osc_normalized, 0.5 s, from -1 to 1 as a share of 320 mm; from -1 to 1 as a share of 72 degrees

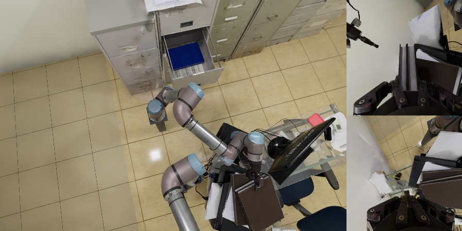R 272 -672 1326, 24 -28 -93, 40 90 -17, 1. L 451 -379 1198, -18 -89 -43, -8 45 -89, 53. Camera 39 -107 2306, 6 23 -97, 97 -26 0

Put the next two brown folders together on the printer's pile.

[0.000, 0.000, 0.000, 0.000, 0.000, 0.000, 0.99, -0.006, 0.031, -0.148, -0.005, -0.002, -0.001, -0.66]
